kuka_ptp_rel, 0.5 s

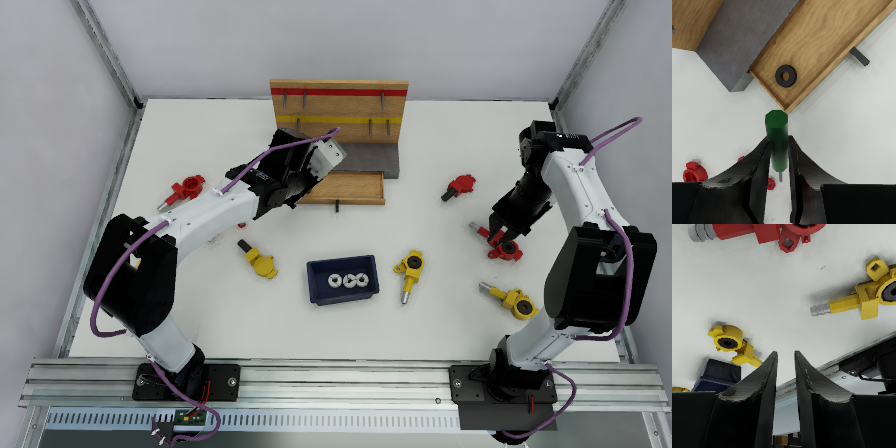R joints -6 94 77 -73 -1 43, 262 -306 122, -1 1 -100, -76 -66 0, 14. L joints -33 95 67 -18 -8 25, 386 106 127, 66 -25 -71, -66 -64 -39, 15. Camera -174 16 938, 50 0 -87, 1 -100 0

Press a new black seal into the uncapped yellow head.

R: PTP_REL {A1 0.11, A2 -0.16, A3 0.01, A4 -0.07, A5 -0.05, A6 -0.10}
R: GRIP(12.8)
L: PTP_REL {A1 -4.75, A2 13.12, A3 15.95, A4 -9.50, A5 -1.50, A6 6.66}
L: GRIP(0.0)
